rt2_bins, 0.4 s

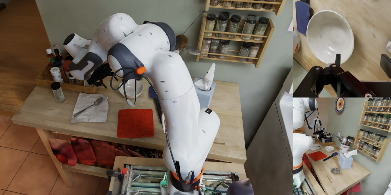R 476 376 120, 21 -40 -89, -40 80 -45, 68. Camera -449 115 964, 70 5 -71, 8 -100 0

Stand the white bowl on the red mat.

0 128 127 128 129 128 128 61
